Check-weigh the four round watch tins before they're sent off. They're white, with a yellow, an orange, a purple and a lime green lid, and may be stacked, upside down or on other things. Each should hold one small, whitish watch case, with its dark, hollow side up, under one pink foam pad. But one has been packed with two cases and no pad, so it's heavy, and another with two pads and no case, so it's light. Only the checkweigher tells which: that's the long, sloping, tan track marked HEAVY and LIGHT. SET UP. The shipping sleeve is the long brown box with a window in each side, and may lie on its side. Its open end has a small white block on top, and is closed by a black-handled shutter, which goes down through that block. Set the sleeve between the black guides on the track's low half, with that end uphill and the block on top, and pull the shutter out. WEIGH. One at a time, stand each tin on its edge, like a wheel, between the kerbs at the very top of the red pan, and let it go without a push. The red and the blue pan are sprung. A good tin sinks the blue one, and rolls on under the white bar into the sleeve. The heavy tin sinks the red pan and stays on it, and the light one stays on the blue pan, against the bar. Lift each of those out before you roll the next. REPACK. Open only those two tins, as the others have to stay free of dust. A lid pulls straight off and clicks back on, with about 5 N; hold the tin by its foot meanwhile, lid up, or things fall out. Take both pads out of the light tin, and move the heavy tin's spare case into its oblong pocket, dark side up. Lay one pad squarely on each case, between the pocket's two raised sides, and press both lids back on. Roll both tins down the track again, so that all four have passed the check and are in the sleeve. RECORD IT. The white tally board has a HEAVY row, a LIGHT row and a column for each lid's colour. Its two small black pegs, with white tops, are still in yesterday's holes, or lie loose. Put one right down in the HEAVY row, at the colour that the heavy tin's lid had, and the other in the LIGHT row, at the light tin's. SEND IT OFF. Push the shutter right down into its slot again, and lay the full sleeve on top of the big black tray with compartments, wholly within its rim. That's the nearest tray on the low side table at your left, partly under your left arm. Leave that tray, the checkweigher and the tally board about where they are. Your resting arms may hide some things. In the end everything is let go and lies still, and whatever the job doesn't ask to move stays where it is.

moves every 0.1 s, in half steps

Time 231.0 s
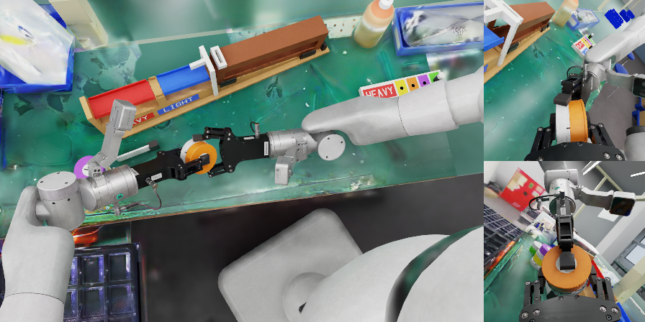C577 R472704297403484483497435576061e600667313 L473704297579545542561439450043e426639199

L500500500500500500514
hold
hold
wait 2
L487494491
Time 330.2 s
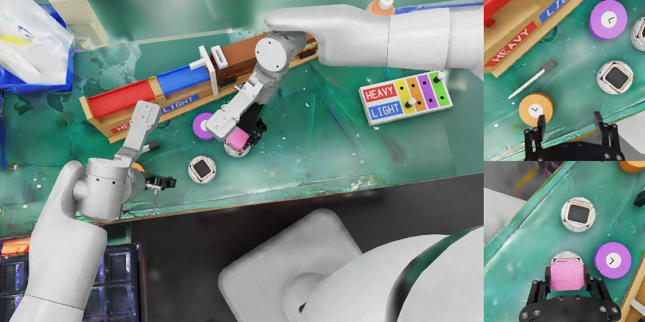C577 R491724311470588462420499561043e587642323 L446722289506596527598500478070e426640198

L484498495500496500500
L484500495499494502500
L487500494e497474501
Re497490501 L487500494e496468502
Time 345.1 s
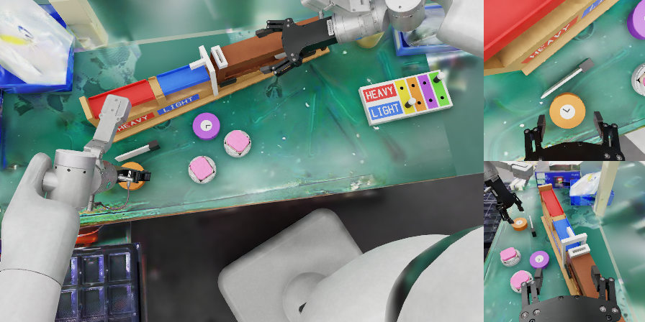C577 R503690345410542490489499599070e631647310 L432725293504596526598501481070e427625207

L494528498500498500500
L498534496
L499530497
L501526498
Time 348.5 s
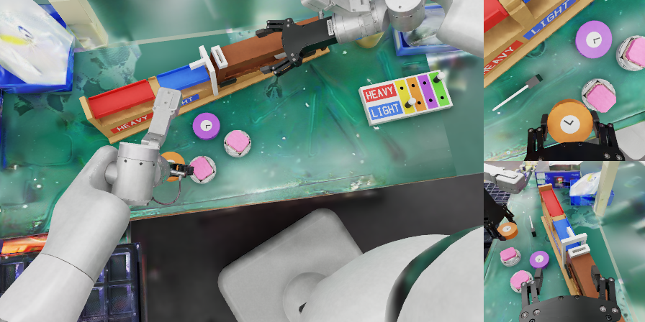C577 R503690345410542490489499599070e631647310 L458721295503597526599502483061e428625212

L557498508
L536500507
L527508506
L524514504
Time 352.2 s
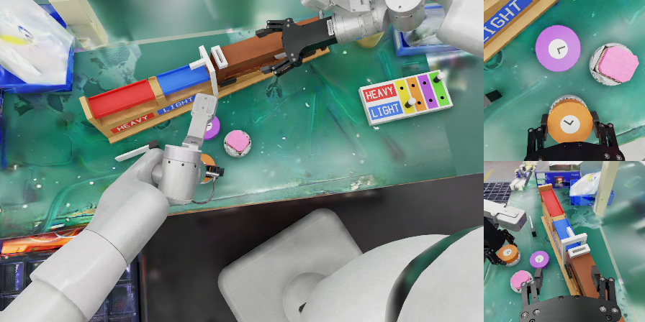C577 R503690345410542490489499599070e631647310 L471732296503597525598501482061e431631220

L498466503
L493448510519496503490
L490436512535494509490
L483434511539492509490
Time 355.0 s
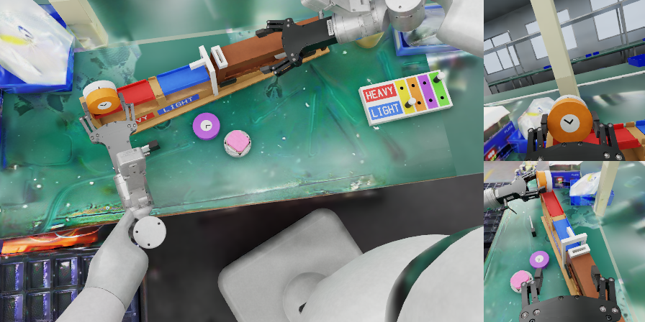C577 R503690345410542490489499599070e631647310 L426694322465481592590522538061e431656204

L493506510508498503490
L493504510509498504490
L493506510511498502490
L496506509509500501490
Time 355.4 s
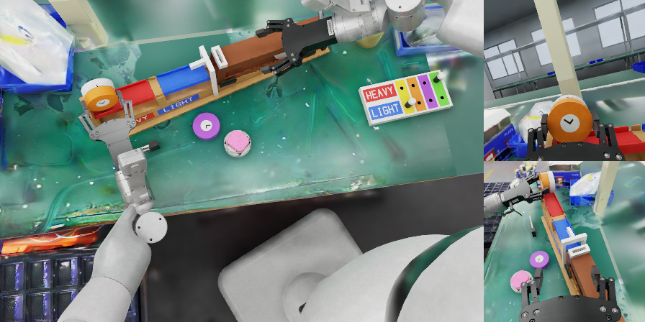C577 R503690345410542490489499599070e631647310 L425696324464475590589521541061e433660207

L497502505
hold
L501496503
L501496503
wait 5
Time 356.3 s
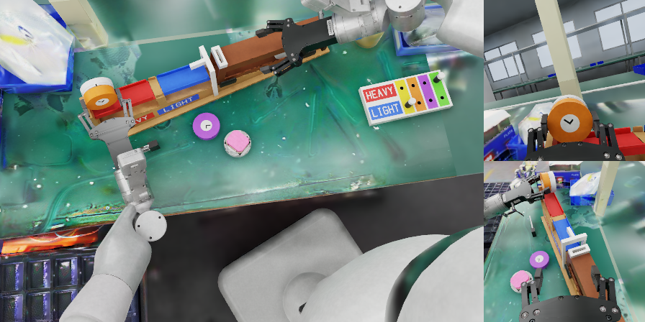C577 R503690345410542490489499599070e631647310 L424696324464474590589520541061e434661208

L505506496
L507510493
L504510493
L501510498
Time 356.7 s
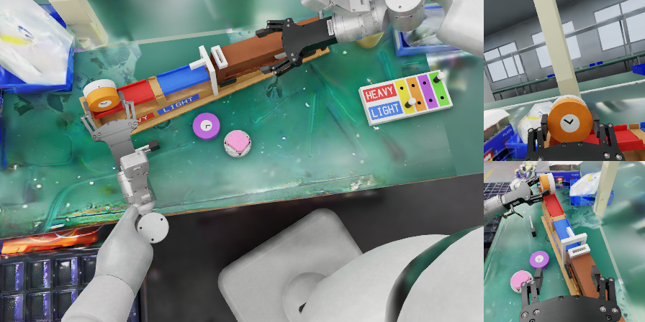C577 R503690345410542490489499599070e631647310 L425697323465473590589520541061e434662208

L500514500
L498514499
L499514497
L499514497
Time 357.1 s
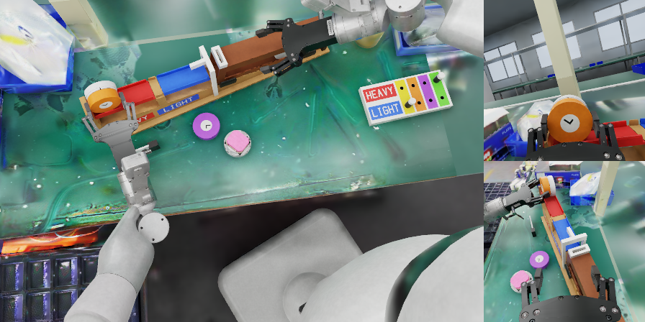C577 R503690345410542490489499599070e631647310 L425699323465473590589520541061e435663209

L501510498
L498506499
hold
hold
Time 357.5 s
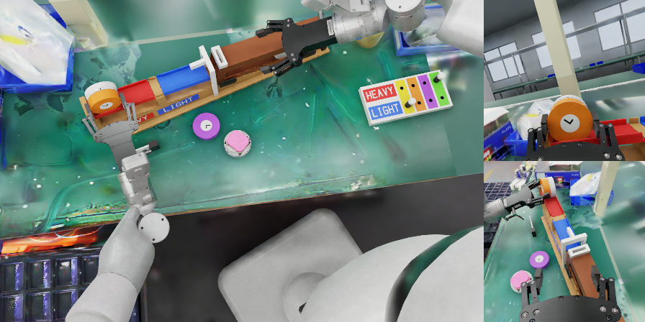C577 R503690345410542490489499599070e631647310 L425700323465473590589520541061e436663209

hold
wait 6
L500500500500500500514
L500500500500500500510
L500500500500500500508
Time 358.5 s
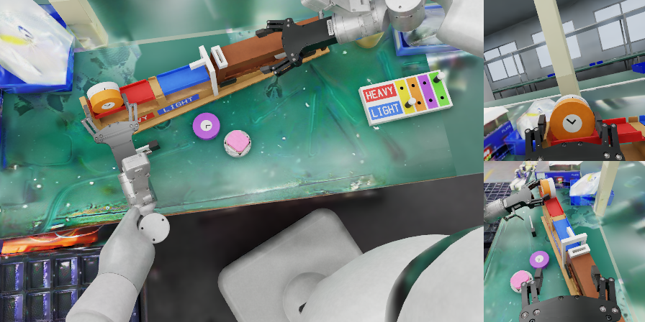C577 R503690345410542490489499599070e631647310 L425700323465473590589520541069e436663209

hold
hold
hold
hold
L503496492
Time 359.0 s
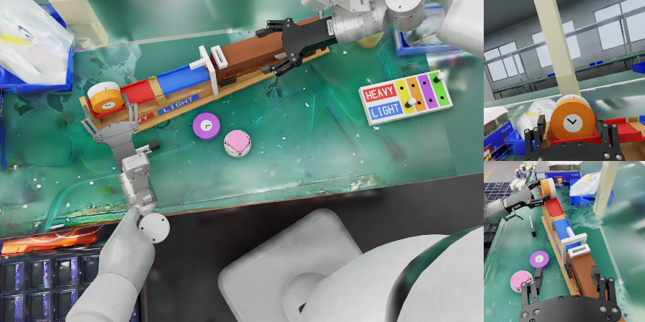C577 R503690345410542490489499599070e631647310 L425700323465473590589520541070e435663209

L507492486
L512488474
L514484468
L516480458
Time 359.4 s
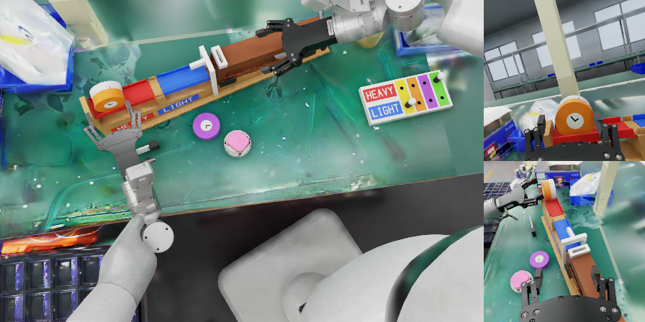C577 R503690345410542490489499599070e631647310 L428698318465473590589520541070e434662204

L518476454e490494446
L511484472e495502456
L505494484484506495500
L507494490472516491500
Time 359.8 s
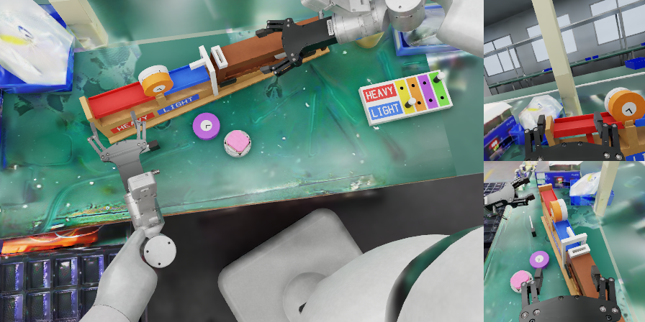C577 R503690345410542490489499599070e631647310 L431696313467482593591521536070e431658195

L502484487471520490500
L503484488472520489500
L503482488473518490500
L503480488472518491500
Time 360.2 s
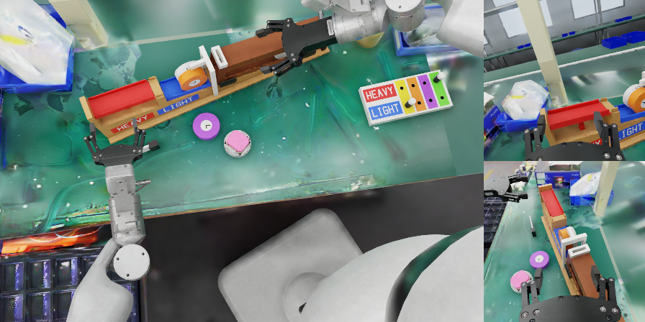C577 R503690345410542490489499599070e631647310 L432696310480506598597519518070e428646184

L502482489471520490500
L500480488471520490500
L499478490472518491500
L501476491473518490500
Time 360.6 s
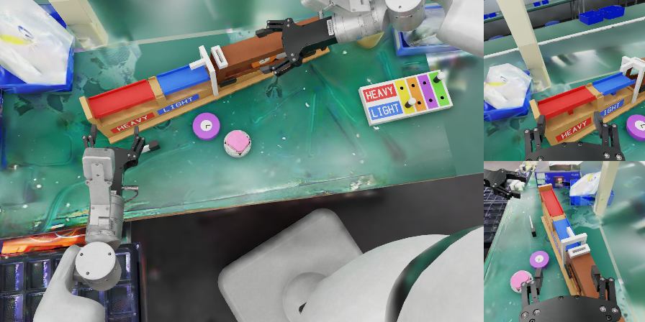C577 R503690345410542490489499599070e631647310 L434695307496530595599512500070e428637176

L503476492473518490500
L500476493472518491500
L500476493472520491500
L497476493473518490500e499494504
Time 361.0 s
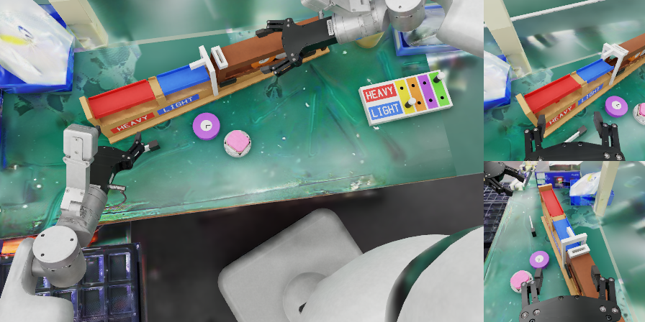C577 R503690345410542490489499599070e631647310 L435693305513551585599502484070e428633174

L494482498486510496500e499502504
L498488503
hold
hold
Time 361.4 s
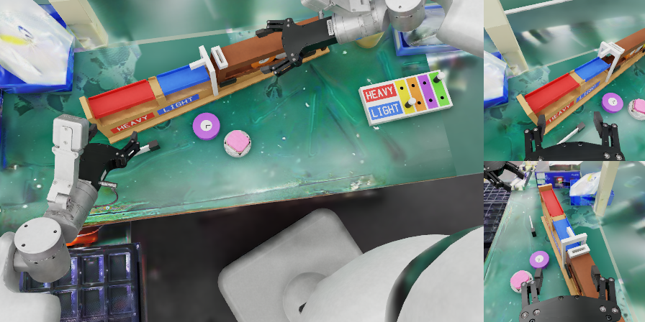C577 R503690345410542490489499599070e631647310 L434691305515553583598501481070e428634175

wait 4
L519514508488492500500
L537528517475482498500
L559530527473484497500
L562530529475486498500
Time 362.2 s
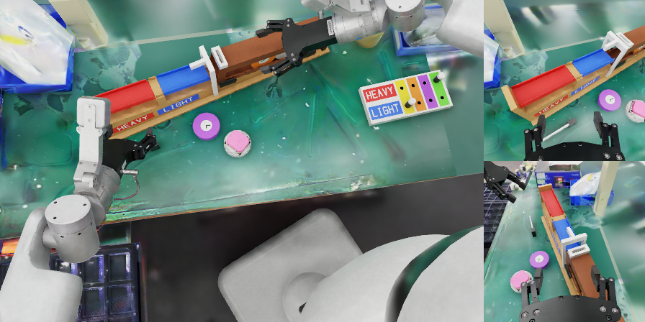C577 R503690345410542490489499599070e631647310 L441698308507567574600497494070e427635182

L542520520484490499500
L542520520484490499500
L545532522477484499500
L543522521484492499500
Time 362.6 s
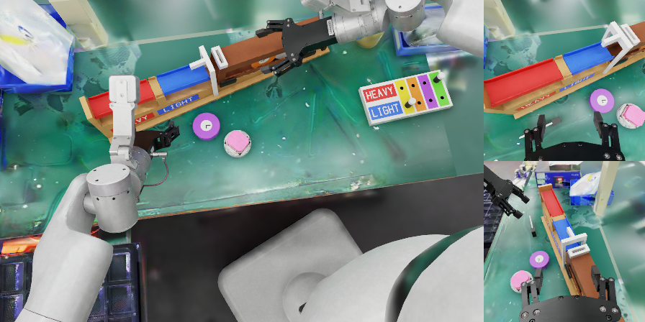C577 R503690345410542490489499599070e631647310 L451703311502576565600495503070e426637196

L540524519484490499500e507524559
L542538520477482499500e512530577
L545528520485492497500
L538528518484490499500
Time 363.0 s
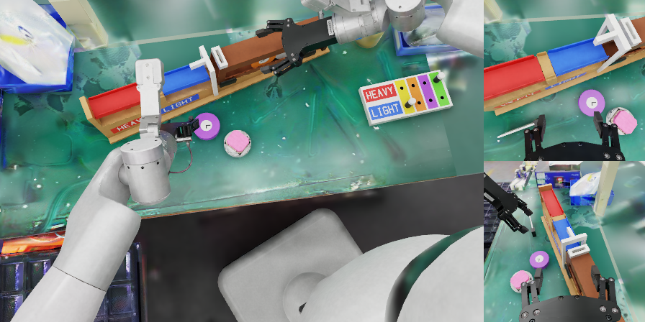C577 R503690345410542490489499599070e631647310 L458709315497584554599496513070e428641209

L540538519475482498500
L542528520482490498500
L531528518486490500500
L529534514481488500500
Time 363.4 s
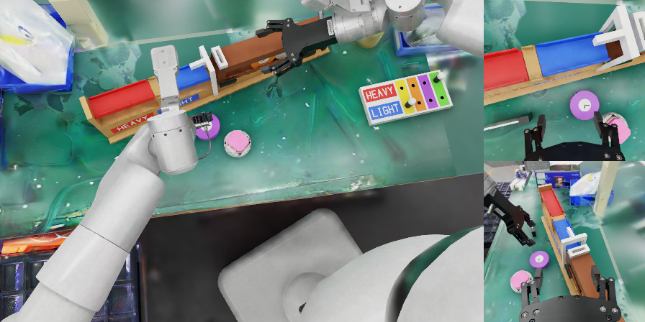C577 R503690345410542490489499599070e631647310 L465715318493591541597497523070e432643221

L538534515482490498500
L516520508490494501500e520518532
L512520503490494501500e516520523
L509522504491492499500
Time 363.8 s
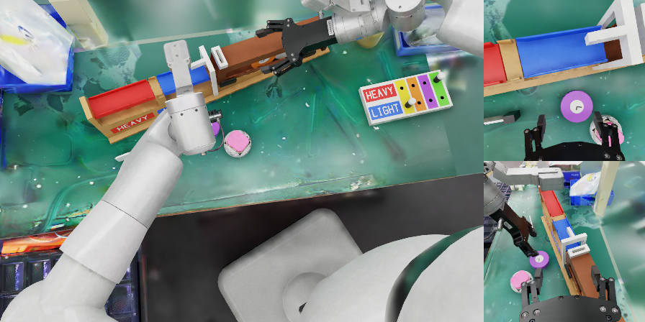C577 R503690345410542490489499599070e631647310 L470720320492594533596499528070e437646230

L514520507491494499500
L507516504493494500500
L508514503493496500500
L506516499493496500500
